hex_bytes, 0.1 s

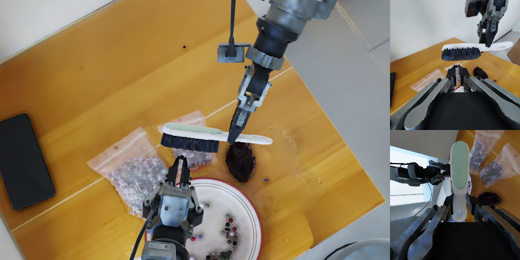R 62 1003 284, -36 51 -78, 6 85 53, 31. L -22 1025 244, 11 47 88, 99 0 -12, 7. Camera 1139, 0 96 28, 100 0 0

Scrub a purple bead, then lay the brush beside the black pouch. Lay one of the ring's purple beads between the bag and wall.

80A80A866800800800FFF7F680D8027F97F57FEFDB
